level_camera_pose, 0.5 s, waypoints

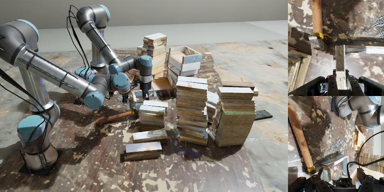R -105 619 1087, 0 64 77, 0 -77 64, 77. L 10 748 1173, 0 100 0, -17 0 99, 21. Camera 819, 0 51 86, 100 0 0
R474655522500564577500423564077 L502687543500600500483500599021

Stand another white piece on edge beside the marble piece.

R472655516500564577500423564076 L502694544499600500484500599000
